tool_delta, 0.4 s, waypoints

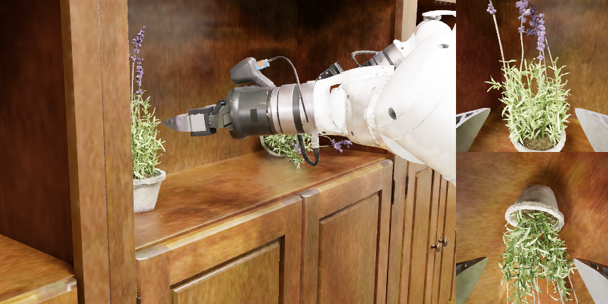R 213 166 1333, -78 58 23, 58 81 -7, 87. L -73 127 903, -94 12 33, 33 -1 94, 85. Camera 284, 0 19 98, 100 0 0

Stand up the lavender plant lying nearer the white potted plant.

R508501512499500507500 L500500500500500500501
